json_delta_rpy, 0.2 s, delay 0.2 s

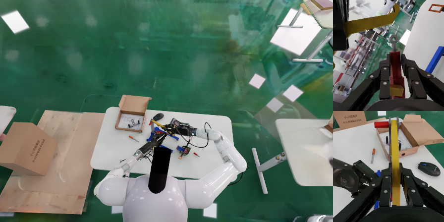R 495 -14 263, 35 79 -51, 91 -41 -1, 12. L 479 -24 168, 69 -72 -5, -44 -36 -83, 21. Camera -116 -36 1495, 52 0 -85, 3 -100 1

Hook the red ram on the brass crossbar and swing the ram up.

{"right": {"grip": 0.00}, "left": {"position": {"x": 4.2, "y": 9.8, "z": 9.8}, "rotation": {"roll": -6.9, "pitch": 3.6, "yaw": 3.1}, "grip": 0.18}}
